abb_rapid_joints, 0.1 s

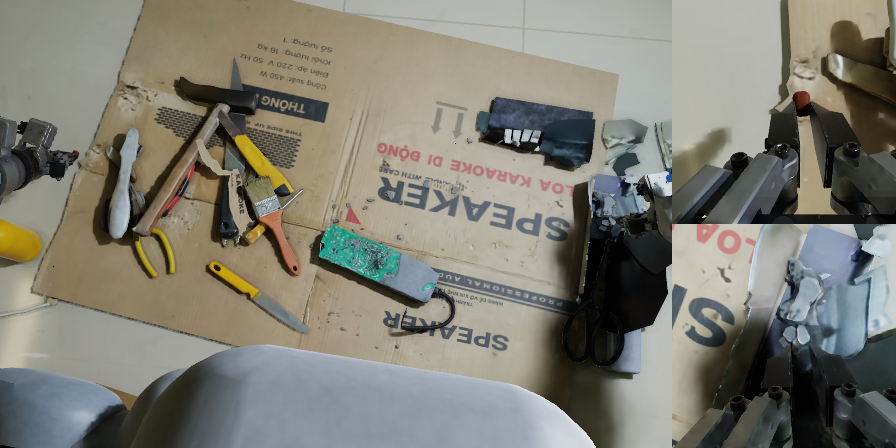R joints 3 26 -86 70 79 -24 -11, 439 -470 84, 23 9 -97, 37 -93 0, 14. L joints 64 -30 -5 -60 -48 22 22, 415 575 65, 46 -7 -89, -15 -99 0, 9. Camera 106 16 1176, 22 3 -97, 15 -99 0
T_ROB_R: MoveAbsJ [2.5,26.3,-85.8,70.5,79.5,-23.7,-10.9], vmax, fine, tool0;
T_ROB_R: g_MoveTo 13.7;
T_ROB_L: MoveAbsJ [63.6,-29.9,-5.4,-60.3,-48.0,22.0,22.3], vmax, fine, tool0;
T_ROB_L: g_MoveTo 9.5;

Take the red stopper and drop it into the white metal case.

T_ROB_R: MoveAbsJ [7.9,20.3,-85.2,80.0,76.8,-28.1,-9.4], vmax, fine, tool0;
T_ROB_L: MoveAbsJ [73.6,-21.4,-11.9,-74.5,-56.8,25.3,19.3], vmax, fine, tool0;
T_ROB_L: g_MoveTo 0.0;
